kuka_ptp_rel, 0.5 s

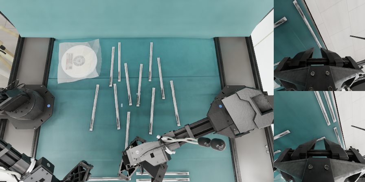R joints 23 36 -12 5 60 -133, -216 9 48, -12 6 -99, -89 44 14, 26. L joints -50 16 21 5 46 -26, -294 191 49, -5 -13 -99, -89 46 -2, 26. Camera -156 -16 796, 29 1 -96, 1 -100 -1

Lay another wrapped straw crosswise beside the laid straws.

R: PTP_REL {A1 -7.47, A2 -3.60, A3 5.76, A4 0.70, A5 0.78, A6 10.73}
R: GRIP(26.6)
L: PTP_REL {A1 5.50, A2 5.04, A3 -9.04, A4 -3.95, A5 9.26, A6 26.60}
L: GRIP(26.9)
